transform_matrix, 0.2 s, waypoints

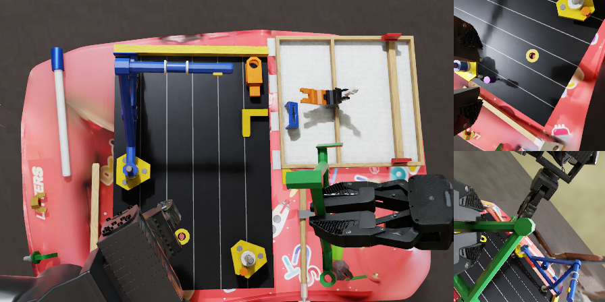R 307 -171 209, 0 93 -38, 79 -23 -57, 14. L 299 74 136, 17 9 -98, -47 88 0, 33. Camera 301 7 858, 14 -8 -99, -1 -100 8
right matrix: 0.615 0.788 -0.001 0.307 0.298 -0.231 0.926 -0.171 0.730 -0.570 -0.377 0.209; gripper: 0.014
left matrix: -0.867 -0.466 0.175 0.299 -0.457 0.885 0.090 0.074 -0.197 -0.002 -0.980 0.136; gripper: 0.033

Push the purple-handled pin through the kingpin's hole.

right matrix: 0.620 0.785 -0.003 0.315 0.202 -0.155 0.967 -0.142 0.759 -0.600 -0.254 0.209; gripper: 0.000
left matrix: -0.861 -0.454 0.230 0.305 -0.435 0.891 0.131 0.087 -0.264 0.013 -0.964 0.116; gripper: 0.034
